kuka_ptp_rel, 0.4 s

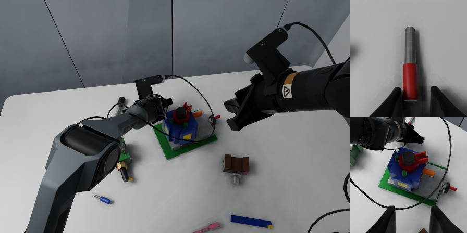R joints 38 74 -70 -4 52 3, 283 -111 326, 52 36 -77, 58 -82 1, 28. L joints -32 144 -101 59 31 -89, 529 80 13, 64 10 -76, 16 -99 0, 26. Camera 10 48 710, 55 -8 -83, -14 -99 0

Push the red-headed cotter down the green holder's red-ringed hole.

R: GRIP(28.9)
L: PTP_REL {A1 0.03, A2 0.38, A3 -0.47, A4 -0.02, A5 0.03, A6 0.12}
L: GRIP(21.1)
